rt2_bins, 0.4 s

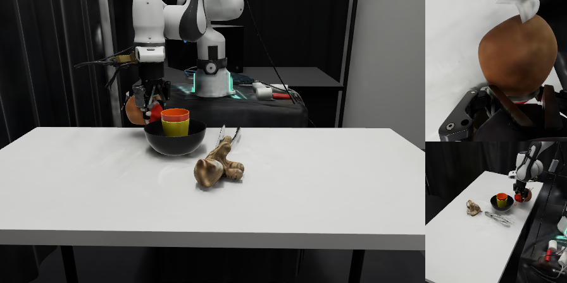R 376 -155 71, 0 -1 -100, -87 49 -1, 63. Camera 1425 80 373, -94 -5 -34, -5 100 -1

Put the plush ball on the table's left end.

0 130 154 156 128 128 128 187
